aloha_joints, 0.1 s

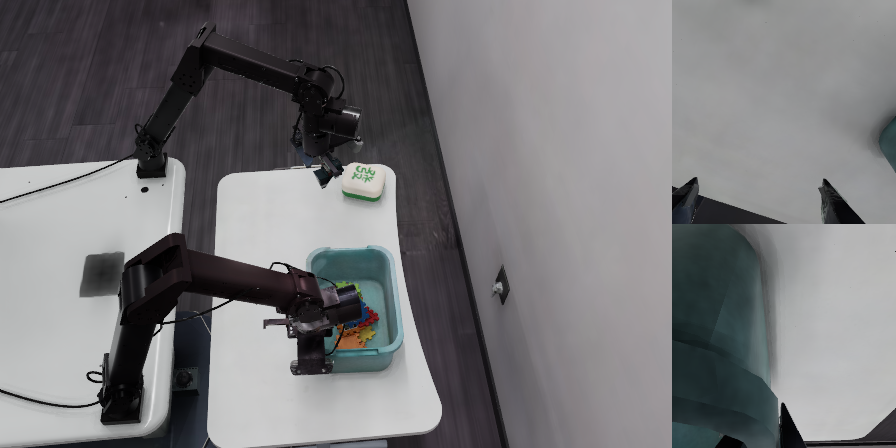R joints 11 110 74 -47 -22 104, 352 -173 109, 1 39 -92, -100 5 1, 14. L joints -20 121 112 -79 -2 -45, 390 162 183, -2 1 -100, 42 -91 -2, 67. Camera 346 -768 1184, 6 62 -79, 100 -9 0
[-0.347, 2.116, 1.949, -1.380, -0.026, -0.794, 0.76, 0.190, 1.922, 1.289, -0.826, -0.385, 1.809, 0.16]

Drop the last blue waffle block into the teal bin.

[-0.347, 2.116, 1.949, -1.380, -0.026, -0.794, 0.77, 0.192, 1.922, 1.288, -0.826, -0.373, 1.818, 0.34]
